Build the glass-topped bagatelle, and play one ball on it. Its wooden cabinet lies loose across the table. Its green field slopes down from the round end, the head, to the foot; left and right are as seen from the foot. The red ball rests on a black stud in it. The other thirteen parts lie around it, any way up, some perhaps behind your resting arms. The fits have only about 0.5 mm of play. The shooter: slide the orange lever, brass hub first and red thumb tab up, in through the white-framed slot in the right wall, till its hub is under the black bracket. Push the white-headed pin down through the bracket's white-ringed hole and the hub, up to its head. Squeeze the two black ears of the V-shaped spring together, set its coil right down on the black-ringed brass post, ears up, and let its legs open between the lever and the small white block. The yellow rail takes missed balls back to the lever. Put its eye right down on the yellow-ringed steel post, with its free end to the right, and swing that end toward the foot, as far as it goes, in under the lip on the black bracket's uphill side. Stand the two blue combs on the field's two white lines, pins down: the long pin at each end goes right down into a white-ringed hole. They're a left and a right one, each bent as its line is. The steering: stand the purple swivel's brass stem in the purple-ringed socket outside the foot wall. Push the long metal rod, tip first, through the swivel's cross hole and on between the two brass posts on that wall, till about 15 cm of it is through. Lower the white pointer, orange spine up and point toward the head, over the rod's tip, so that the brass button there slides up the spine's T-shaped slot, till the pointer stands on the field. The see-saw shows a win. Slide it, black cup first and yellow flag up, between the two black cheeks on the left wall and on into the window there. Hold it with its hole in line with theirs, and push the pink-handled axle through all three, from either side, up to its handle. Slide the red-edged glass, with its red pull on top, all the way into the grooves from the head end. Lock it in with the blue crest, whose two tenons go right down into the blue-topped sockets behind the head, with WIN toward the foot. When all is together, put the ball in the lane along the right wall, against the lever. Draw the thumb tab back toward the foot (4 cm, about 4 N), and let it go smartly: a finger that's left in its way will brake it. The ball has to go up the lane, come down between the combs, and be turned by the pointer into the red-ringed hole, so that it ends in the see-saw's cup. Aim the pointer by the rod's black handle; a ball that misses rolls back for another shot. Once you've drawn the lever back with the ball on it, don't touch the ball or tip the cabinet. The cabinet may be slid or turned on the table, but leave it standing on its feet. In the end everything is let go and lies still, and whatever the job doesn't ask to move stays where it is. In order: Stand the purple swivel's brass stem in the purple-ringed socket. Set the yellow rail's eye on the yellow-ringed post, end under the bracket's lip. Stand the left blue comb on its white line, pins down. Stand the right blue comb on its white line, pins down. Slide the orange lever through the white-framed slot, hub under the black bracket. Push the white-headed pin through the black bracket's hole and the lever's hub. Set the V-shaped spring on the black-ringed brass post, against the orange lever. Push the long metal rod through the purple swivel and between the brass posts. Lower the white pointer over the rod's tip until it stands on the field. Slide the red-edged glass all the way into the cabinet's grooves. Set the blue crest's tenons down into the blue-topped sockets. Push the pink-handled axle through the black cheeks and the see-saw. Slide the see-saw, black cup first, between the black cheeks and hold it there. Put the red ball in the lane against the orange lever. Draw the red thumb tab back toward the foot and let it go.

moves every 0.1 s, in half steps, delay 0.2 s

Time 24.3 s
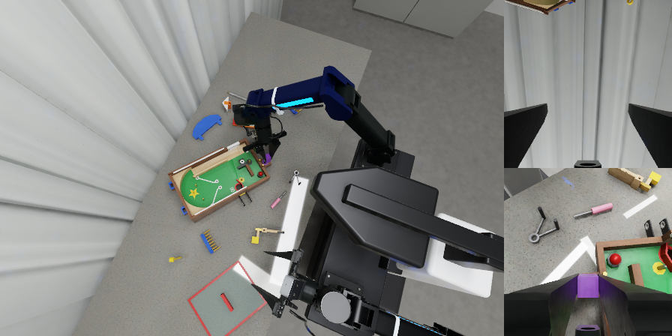C574 R516722321516583447410491458022 L506673231408508538462504408084

R494516502
R498516501
R498516501
R498518501
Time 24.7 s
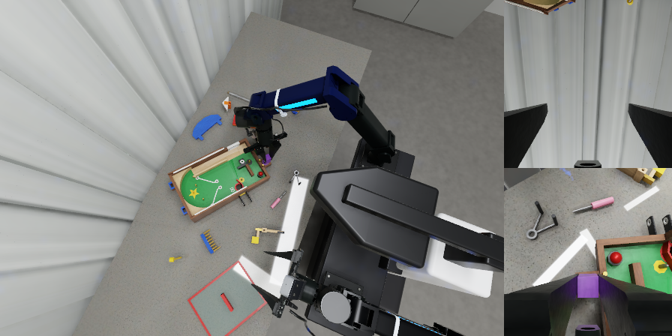C574 R515724321514586451410490458022 L506673231408508538462504408084

R500516500
R500520500
R498526501
R500500500
hold
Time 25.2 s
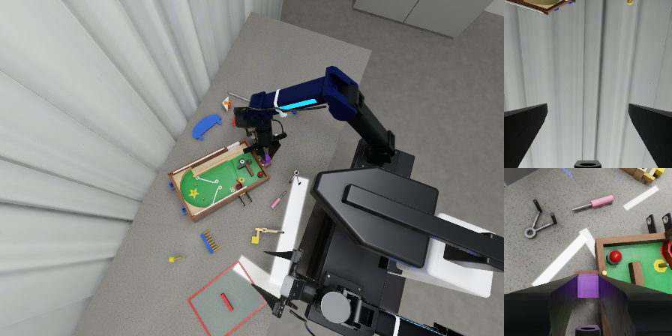C574 R515724321513586451410490458022 L506673231408508538462504408084

hold
hold
hold
R500510500
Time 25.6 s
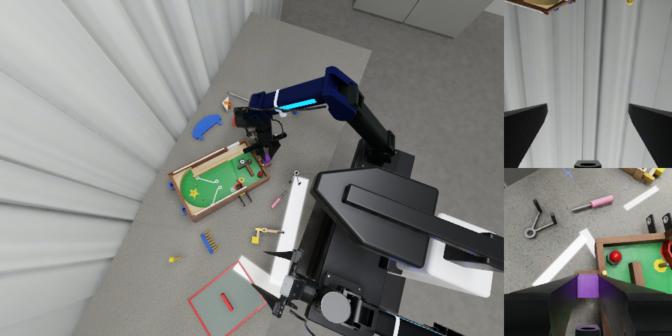C574 R515724321513586451410490458022 L506673231408508538462504408084

R498516501
R497514499
R499520498
R497526499
R497524499
R500500500
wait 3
R500504500
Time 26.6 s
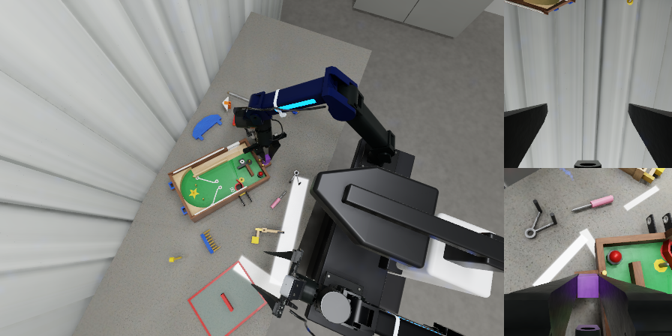C574 R515724321514586451410490458022 L506673231408508538462504408084

hold
R501498502
R501492502
R501494502509502505490
R503494501519504510490
R498494501514504509490
R494496502506502504490
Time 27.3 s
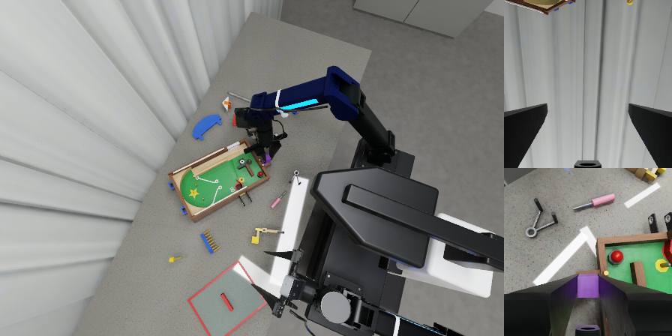C574 R516724321512588454410490458022 L506673231408508538462504408084

R498498505
R501496504
R499496503
R499496503
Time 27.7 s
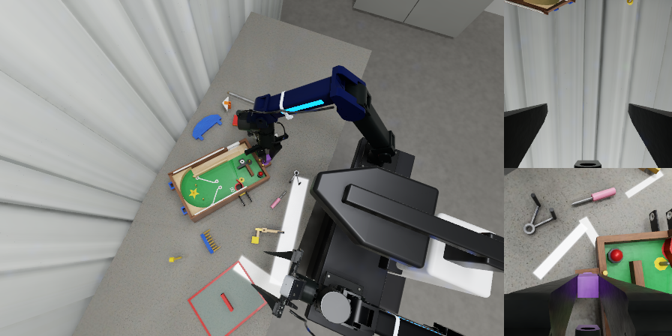C574 R515724321509591459410490458022 L506673231408508538462504408084

R499496503
R501496504
R501496504
R501496502
R499496503
R499496503
R499496503
R501498502
R501498504
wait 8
R499496498
R499494496501500504490
R497500497
R497510497
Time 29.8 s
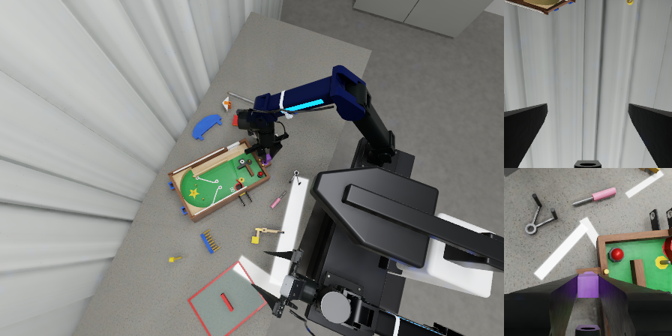C574 R516724322509590458410490458022 L506673231408508538462504408084

R499512496
R500514496
R499516496
R499514496
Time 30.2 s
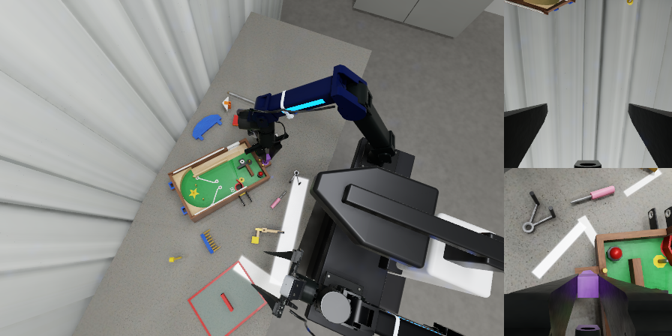C574 R515724322508591459410489458022 L506673231408508538462504408084

R500514496
R499518496
R499516496
R499516496
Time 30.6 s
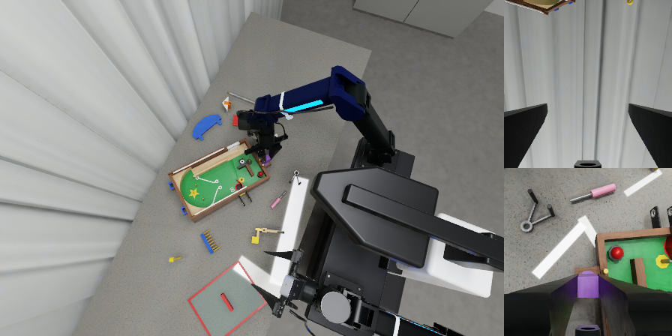C574 R515726322508591459410489458022 L506673231408508538462504408084

R497516497
R497514497
R499514496
R499516496
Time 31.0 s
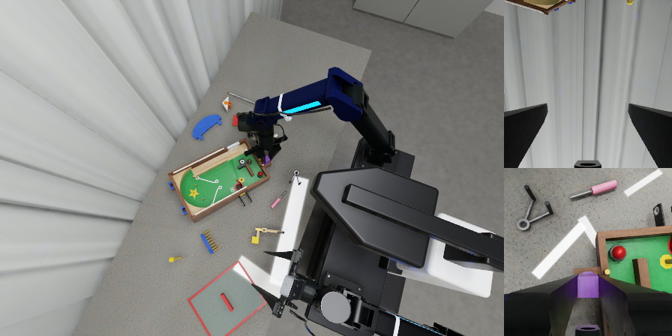C574 R515728321508591459410489458022 L506673231408508538462504408084

R499514496
R499516496
R499522496
R497522497
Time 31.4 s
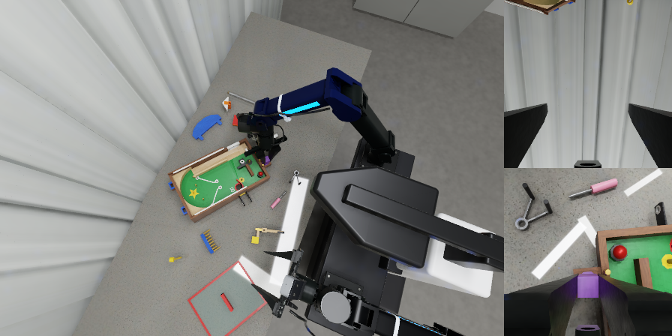C574 R515729321508591459410489459022 L506673231408508538462504408084

R500500500
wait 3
R500504500500500500514
R500504500500500500508
R500502500500500500505
